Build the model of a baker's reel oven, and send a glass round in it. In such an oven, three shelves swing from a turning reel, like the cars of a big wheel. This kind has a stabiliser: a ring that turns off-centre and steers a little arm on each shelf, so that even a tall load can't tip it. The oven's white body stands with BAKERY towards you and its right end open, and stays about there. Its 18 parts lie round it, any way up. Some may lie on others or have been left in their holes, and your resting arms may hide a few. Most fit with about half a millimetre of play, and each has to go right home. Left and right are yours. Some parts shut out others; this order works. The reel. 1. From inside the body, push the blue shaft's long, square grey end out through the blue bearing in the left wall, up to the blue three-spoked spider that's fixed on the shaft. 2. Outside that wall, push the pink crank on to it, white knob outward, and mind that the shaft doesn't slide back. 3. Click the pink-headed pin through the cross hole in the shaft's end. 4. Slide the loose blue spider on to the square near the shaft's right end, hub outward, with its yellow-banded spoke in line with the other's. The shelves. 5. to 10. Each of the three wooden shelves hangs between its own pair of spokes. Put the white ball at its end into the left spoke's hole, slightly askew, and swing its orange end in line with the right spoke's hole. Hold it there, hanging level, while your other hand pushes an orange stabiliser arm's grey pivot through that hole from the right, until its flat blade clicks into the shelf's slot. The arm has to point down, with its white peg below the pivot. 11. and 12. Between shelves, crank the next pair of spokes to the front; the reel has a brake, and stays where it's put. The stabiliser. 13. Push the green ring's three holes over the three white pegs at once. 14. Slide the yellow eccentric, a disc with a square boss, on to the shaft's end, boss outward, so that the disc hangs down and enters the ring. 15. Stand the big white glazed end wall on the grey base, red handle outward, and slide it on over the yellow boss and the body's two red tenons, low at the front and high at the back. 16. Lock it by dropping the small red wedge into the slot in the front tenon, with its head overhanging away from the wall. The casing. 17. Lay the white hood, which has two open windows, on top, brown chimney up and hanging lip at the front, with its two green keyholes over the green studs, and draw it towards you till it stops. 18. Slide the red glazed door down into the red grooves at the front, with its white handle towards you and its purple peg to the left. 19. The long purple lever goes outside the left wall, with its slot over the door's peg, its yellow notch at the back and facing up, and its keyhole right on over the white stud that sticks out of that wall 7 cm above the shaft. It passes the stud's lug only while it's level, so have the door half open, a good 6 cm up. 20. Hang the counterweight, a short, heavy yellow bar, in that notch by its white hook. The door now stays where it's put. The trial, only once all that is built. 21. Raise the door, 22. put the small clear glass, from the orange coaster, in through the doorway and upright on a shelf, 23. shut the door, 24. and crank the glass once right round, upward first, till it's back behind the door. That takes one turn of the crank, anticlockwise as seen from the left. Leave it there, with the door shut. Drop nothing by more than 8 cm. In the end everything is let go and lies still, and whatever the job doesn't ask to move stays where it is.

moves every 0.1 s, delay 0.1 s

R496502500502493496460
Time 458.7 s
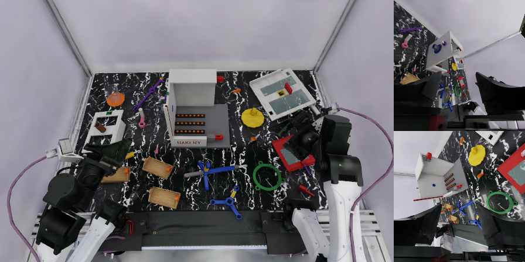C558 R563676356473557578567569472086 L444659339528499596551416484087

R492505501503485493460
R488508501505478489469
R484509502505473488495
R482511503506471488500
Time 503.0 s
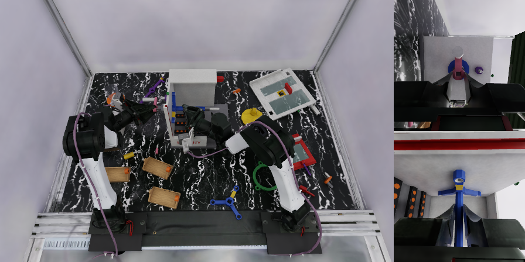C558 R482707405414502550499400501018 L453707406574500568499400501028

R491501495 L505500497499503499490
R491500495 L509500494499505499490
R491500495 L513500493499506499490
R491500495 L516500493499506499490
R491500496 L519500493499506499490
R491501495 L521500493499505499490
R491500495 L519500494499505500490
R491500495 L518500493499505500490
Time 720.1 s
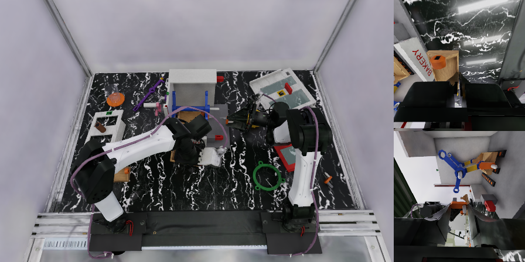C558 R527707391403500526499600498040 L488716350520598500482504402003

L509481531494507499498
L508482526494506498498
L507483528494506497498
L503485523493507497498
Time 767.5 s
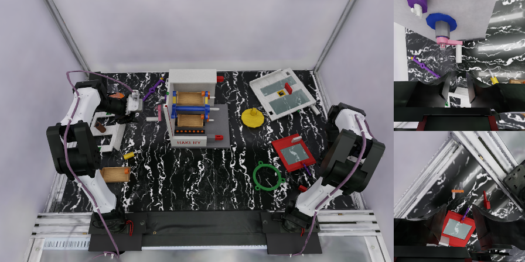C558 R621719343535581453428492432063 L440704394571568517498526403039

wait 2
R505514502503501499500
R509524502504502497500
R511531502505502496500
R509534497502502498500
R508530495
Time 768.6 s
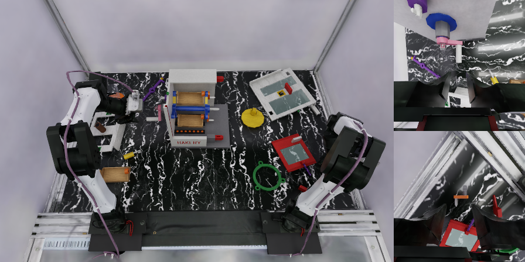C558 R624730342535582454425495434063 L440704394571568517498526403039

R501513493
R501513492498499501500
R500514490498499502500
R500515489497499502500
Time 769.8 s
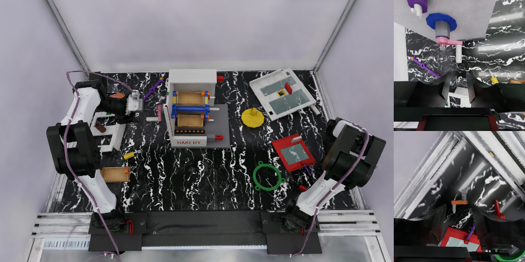C558 R625735340534581453425493434063 L440704394571568517498526403039

hold
hold
hold
hold
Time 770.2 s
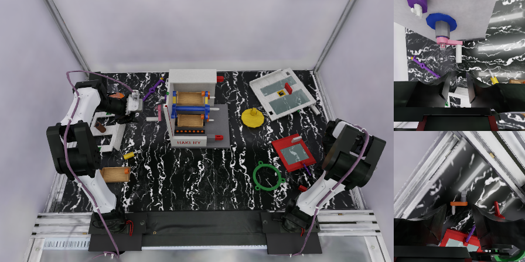C558 R625735339534581453425493434063 L440704394571568517498526403039

R499500500500500500460
R499500500500500500460
R499500500500500500460
R500499500500500500469
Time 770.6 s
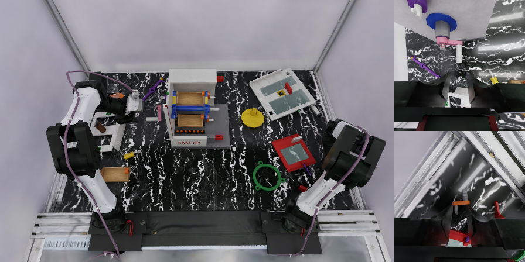C558 R625735339534581453425493434026 L440704394571568517498526403039

R500499500500500500480
R500499500501500500492
R499499500501500500492
R499500500501500500492
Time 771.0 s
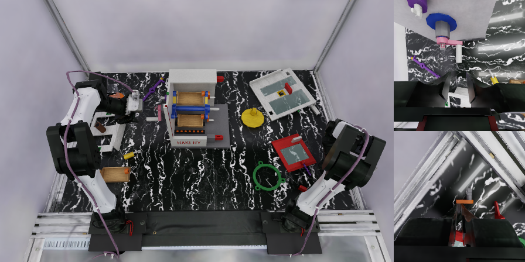C558 R625735339534581453425493434008 L440704394571568517498526403039

hold
hold
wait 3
R499498500500500501540
R498497500499500501540
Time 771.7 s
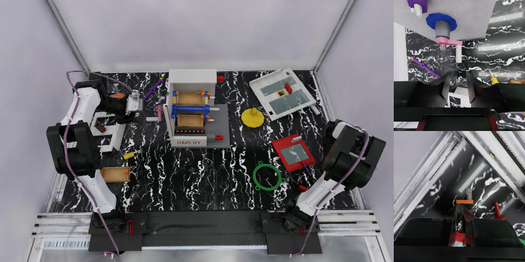C558 R625735339535581453425494434010 L440704394571568517498526403039

R496496497498501502540
R494494495497501503521
R490486492495502504517
R486478490494502505509
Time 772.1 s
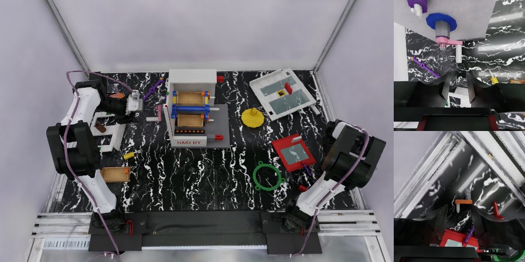C558 R624735338534581452426492434060 L440704394571568517498526403039

R485465494494503504500
R486455501496503503500
R494453519503501499500
R498457531508499497500
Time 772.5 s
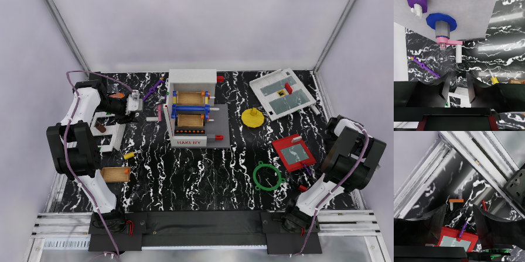C558 R622728336532579447425487435065 L440704394571568517498526403039

R498470525507499498500
R497481516505500499500
R495490506
R494492504
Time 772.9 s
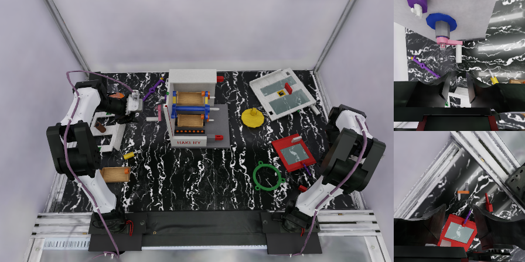C558 R623721342535580452426493433065 L440704394571568517498526403039

R495493505
R495493505
R496493506
R498494506
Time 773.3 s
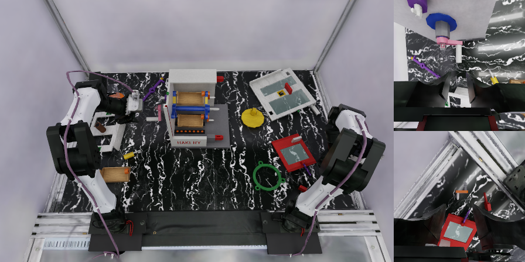C558 R622720342535580452426492434065 L440704394571568517498526403039

R499497503
hold
hold
hold
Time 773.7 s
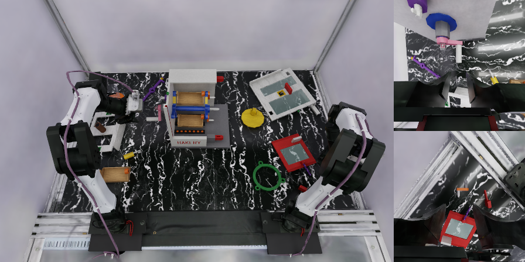C558 R622719343534581453425493434065 L440704394571568517498526403039

hold
R504515498501500499500
R508527497503500498500
R509532496503499497500
R508533493502499498500
R509527493
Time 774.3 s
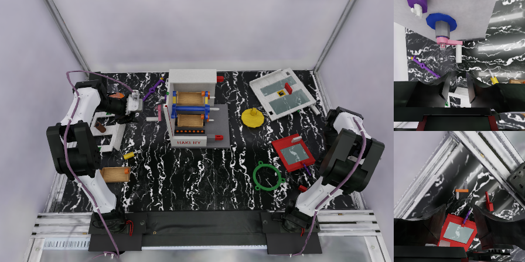C558 R621724342534582453425494434065 L440704394571568517498526403039

R508524492500500498500
R507521491
R507518491
R506515492
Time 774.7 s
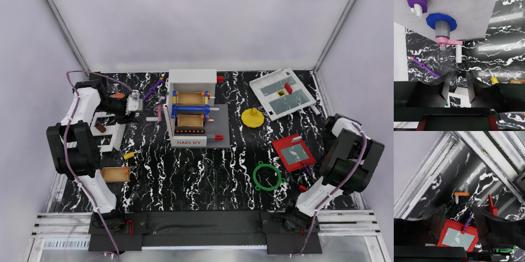C558 R622729340534582455425495434065 L440704394571568517498526403039

R506514491498499499500
R506513491
R505514489497499500500
R504514487496499500500
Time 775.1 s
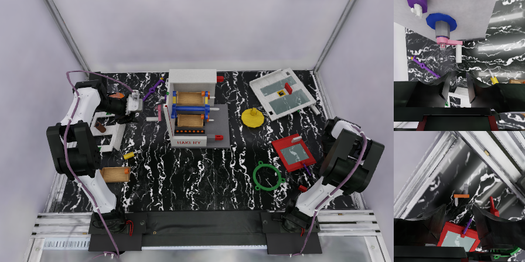C558 R622732339534582455425495434065 L440704394571568517498526403039

R504513488496499500500
R504512490496499500500
R504510491496499500500
R504509492497499499500
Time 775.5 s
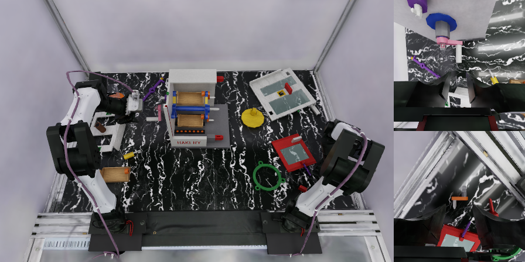C558 R622733338534582455425495434065 L440704394571568517498526403039

R504509492496499500500
R504509492496499500500
R504509492496499500500
R503508492496499499500
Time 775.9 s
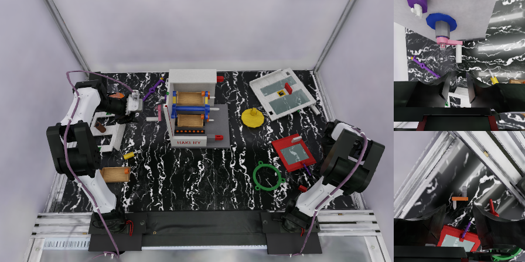C558 R622734338533582454425494434065 L440704394571568517498526403039

R503505494497499499500
R503501497
R503499500
hold
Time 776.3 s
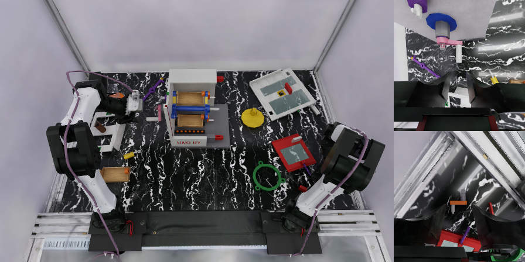C558 R623736336534581452425493434065 L440704394571568517498526403039

hold
hold
R500500500500501500460
R500500500500501500460
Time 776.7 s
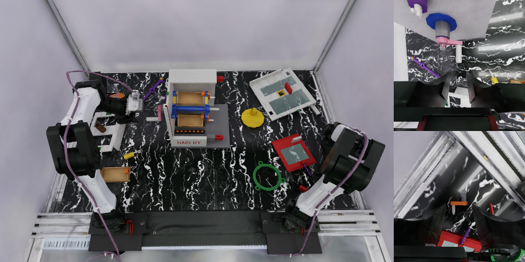C558 R623735336535581452425493434060 L440704394571568517498526403039

R500500500500501500460
R500500500500501500473
R500499501501500500478
R500499501501500500491
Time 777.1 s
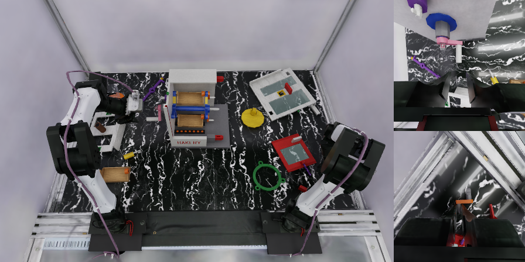C558 R623736336535581452425493434009 L440704394571568517498526403039

R499499501501500500492
R499499501501500500492
R499499501501500500492
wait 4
R499498500500501500540
R498497499500501501540
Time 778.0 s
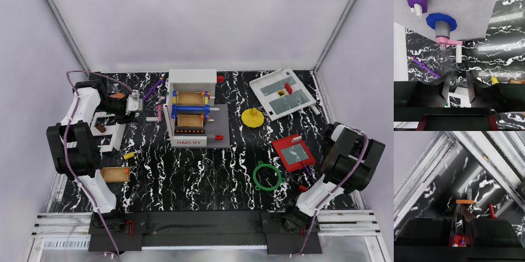C558 R623736336535581452425493434010 L440704394571568517498526403039

R496496497499501501540
R494494495497501502521
R490486492495502503517
R486478489493502505509
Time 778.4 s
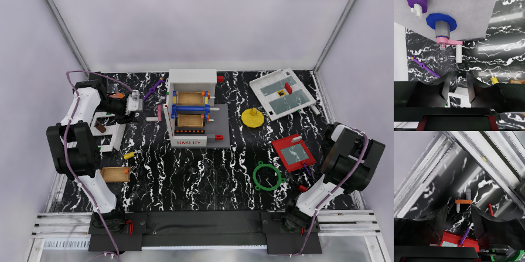C558 R623735335534580451425491434060 L440704394571568517498526403039

R486466493494503504500
R485457499495502503500
R491457515502500500500
R497461527507498498500
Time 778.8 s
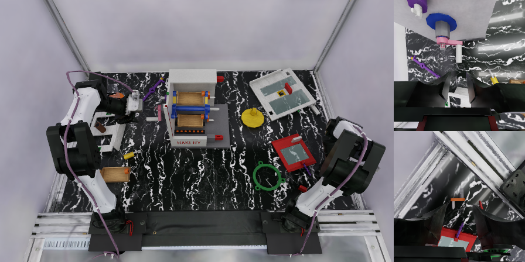C558 R621727334532578447424488436065 L440704394571568517498526403039

R498474522506498499500
R497486513504499500500
R494494504
R494497502
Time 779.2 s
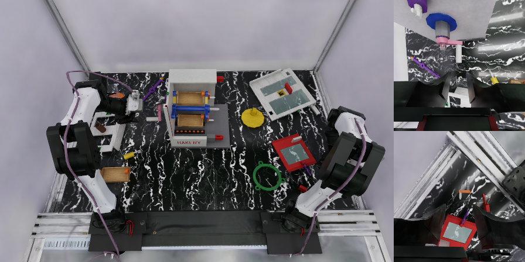C558 R622720340536580452425494434065 L440704394571568517498526403039

R494497502
R494497503
R495497503
R497497503
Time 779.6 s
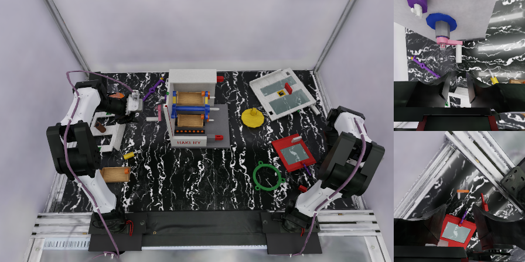C558 R621719340535580452425493434065 L440704394571568517498526403039

R500498503
R500499501
hold
hold
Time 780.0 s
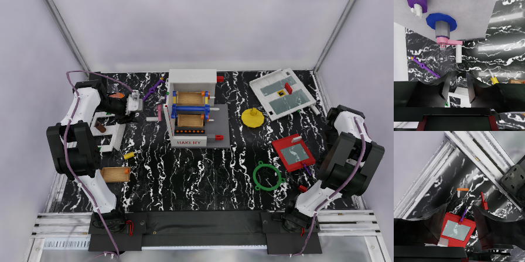C558 R620719340535581452425493434065 L440704394571568517498526403039

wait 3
R503500500497495497500
R506499500495490493500
R506498500493486491500
R508499499492483489500
R506501496492483489500
R504503495491483490500
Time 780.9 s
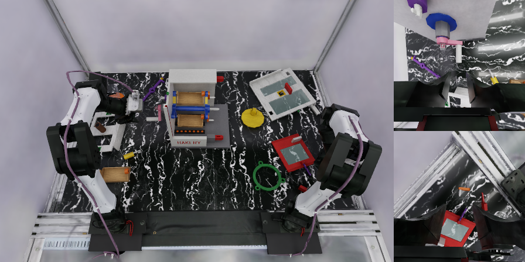C558 R619718342543578454432495427065 L440704394571568517498526403039

R502503496492486492500
R501504497494488493500
R500504496494489494500
R502504495495492495500
